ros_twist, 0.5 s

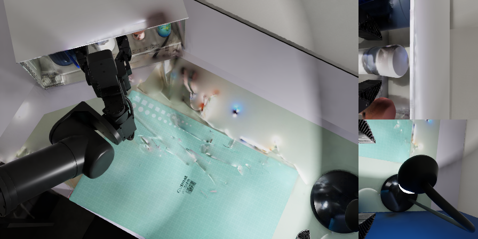R 260 -243 193, 54 4 -84, 11 -99 3, 105. L 447 383 78, 68 66 -32, 70 -72 -1, 68. Camera 164 22 941, 22 12 -97, 47 -88 0

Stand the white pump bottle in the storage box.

right_twist: {linear: {x: 0.000, y: 0.000, z: 0.000}, angular: {x: 0.00, y: 0.00, z: 0.00}}
right_gripper: {position: 0.105}
left_twist: {linear: {x: -0.084, y: -0.081, z: 0.023}, angular: {x: 0.00, y: 0.00, z: 0.00}}
left_gripper: {position: 0.068}
